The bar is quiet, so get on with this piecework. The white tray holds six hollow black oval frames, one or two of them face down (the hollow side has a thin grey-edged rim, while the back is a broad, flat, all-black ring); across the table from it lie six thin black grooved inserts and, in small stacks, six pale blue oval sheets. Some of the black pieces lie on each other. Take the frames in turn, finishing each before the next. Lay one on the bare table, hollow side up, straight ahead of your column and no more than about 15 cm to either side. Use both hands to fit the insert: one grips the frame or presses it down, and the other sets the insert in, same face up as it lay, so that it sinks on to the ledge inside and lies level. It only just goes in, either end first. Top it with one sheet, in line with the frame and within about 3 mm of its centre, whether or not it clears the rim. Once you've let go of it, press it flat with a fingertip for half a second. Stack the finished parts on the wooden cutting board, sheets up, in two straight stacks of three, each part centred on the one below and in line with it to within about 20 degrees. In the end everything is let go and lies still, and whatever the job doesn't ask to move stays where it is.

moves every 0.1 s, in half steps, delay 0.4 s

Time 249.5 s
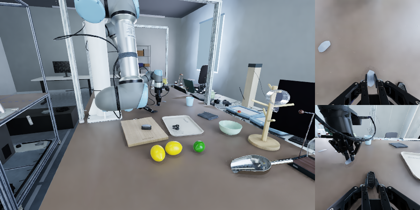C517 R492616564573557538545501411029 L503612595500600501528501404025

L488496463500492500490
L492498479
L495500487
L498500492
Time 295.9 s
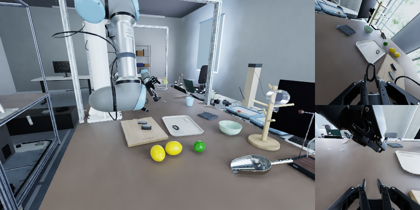C517 R479611557573557538546501411042 L500591556535569437461450423031

L478562522544442551490
L471550526542446547490
L468538528541448541490
L466528529539452538490
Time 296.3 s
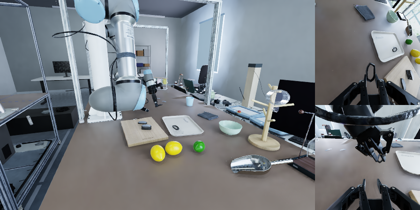C517 R479611557573557538546501411042 L500604556524589461499460408031

L466518529535456532490
L468512528532462527490
L470506525527468521490
L476504521522474517490
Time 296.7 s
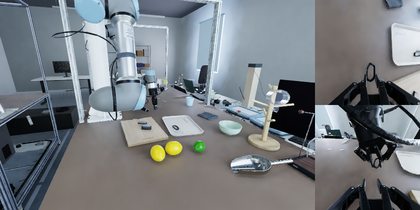C517 R479611557573557538546501411042 L497610559512598481526479406031

L481502516516482511490
L489502509511488507490
L494500506507494503490
L498500504
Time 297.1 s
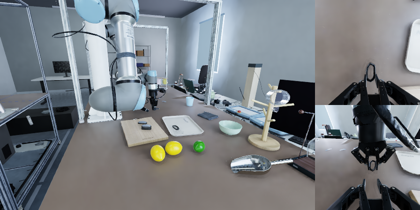C517 R479611557573557538546501411042 L494611562503600495541494409031

hold
hold
hold
hold
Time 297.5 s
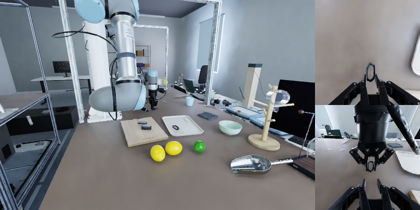C517 R479611557573557538546501411042 L492611563500600499545499411031

hold
L499512498
L498524497
L498536497
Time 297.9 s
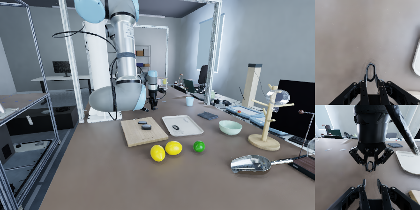C517 R479611557573557538546501411042 L492611564500600500546500411031

L496536498
L497532499
L498526501
L500520500
L500514500
L500510500
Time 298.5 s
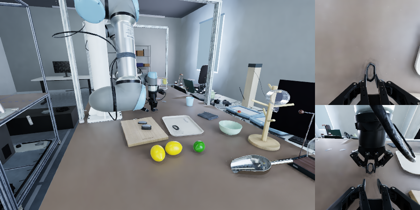C517 R479611557573557538546501411042 L492615563500600500546500411031

L500506500
L500504500500500500514
L500504500500500500511
L500502500500500500511
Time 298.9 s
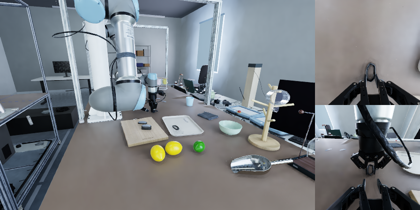C517 R479611557573557538546501411042 L492617563500600500546500411031

L500500500500500500511
L499488503500500500506
L499476505
L495464508
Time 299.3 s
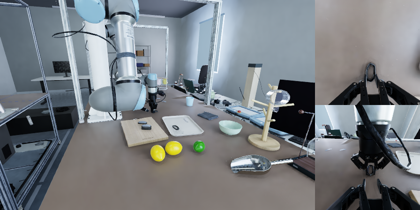C517 R479611557573557538546501411042 L492618563500600500546500411032

L495458512
L496454516
L496452516
L496464514
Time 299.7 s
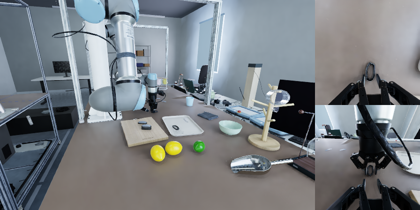C517 R479611557573557538546501411042 L491616563501600500546500411040

L496462514
L496462514
L496458514
L498454515
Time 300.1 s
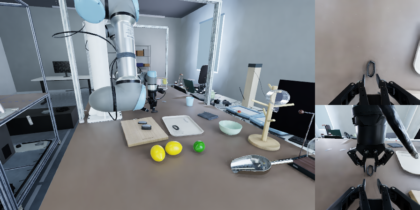C517 R479611557573557538546501411042 L491611564501600500546500411040

L498452515
L496452516
L496462514
L496462514
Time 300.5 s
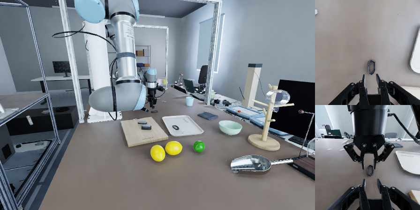C517 R479611557573557538546501411042 L490606565501600500546500411040

L496462514
L496458514
L496456516
L496452516
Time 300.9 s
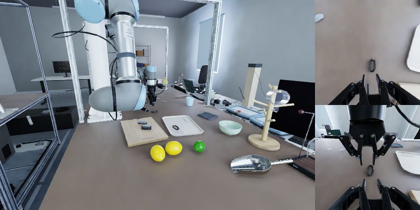C517 R479611557573557538546501411042 L490601566501600500546500411040

L496452516
L496462514
L499474510
L501486509
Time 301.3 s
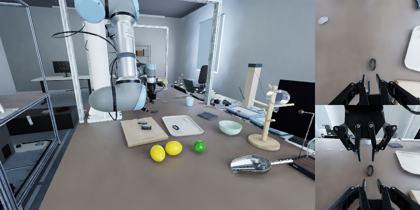C517 R479611557573557538546501411042 L489596567501600500546500411040

L500492507
L501496506
L501498506
L501498506
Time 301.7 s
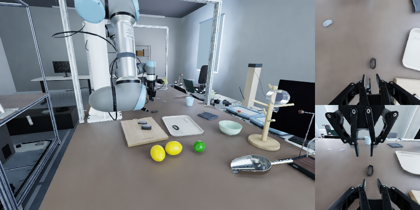C517 R479611557573557538546501411042 L489592568501600500546500411040

L500500504
hold
hold
L499504505
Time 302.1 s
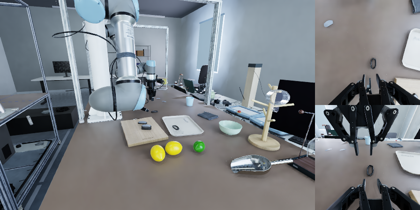C517 R479611557573557538546501411042 L489591568501600500546500411040

L493514520500508500500
L485530546500516500500
L475548575500528500500
L464566608500538500500
L451580641500550500500
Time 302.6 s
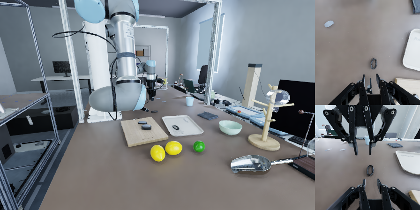C517 R479611557573557538546501411042 L489592569500600500546500411040

L438588669500560500500
L422590695500568500500
L409586715500574500500
L396578729500580500500
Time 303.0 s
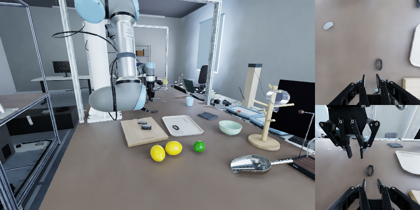C517 R479611557573557538546501411042 L485598579500600500534500406040

L417554677500562500500
L408544682500566500500
L401532686500568500500
L386522700500574500500
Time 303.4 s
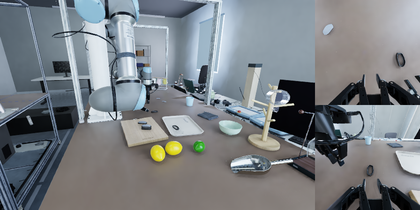C517 R479611557573557538546501411042 L478608600500600500510500401040

L375512709500578500500
L370498705500580500500
L372486692498576501500
L380476674498572501500
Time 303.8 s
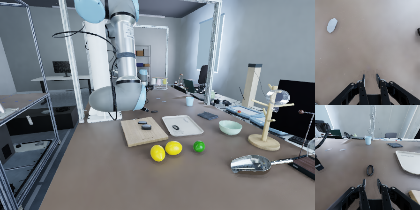C517 R479611557573557538546501411042 L465615627500600501478501402040

L390470651498564501500
L405468626500556500500
L424470599500546500500
L444476570499534498500
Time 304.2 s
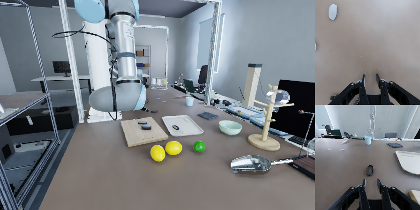C517 R479611557573557538546501411042 L449614651500600500448500415040

L464484542499522498500
L479490524499512498500
L490494511500506500500
L496498505
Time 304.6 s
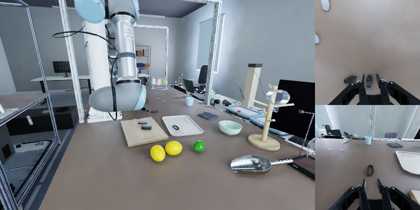C517 R479611557573557538546501411042 L438611666500600500430500428040

hold
hold
hold
hold
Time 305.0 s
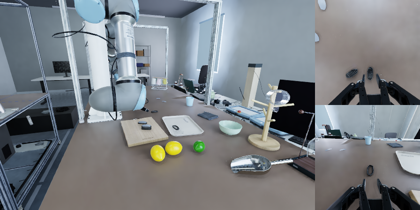C517 R479611557573557538546501411042 L436610669500600500427500432040

R510500506 L501512497500500500493
R521502511 L502524496500500500493
R533504516 L504534495500500500493
R540504520 L505542492
R540504520 L505542492
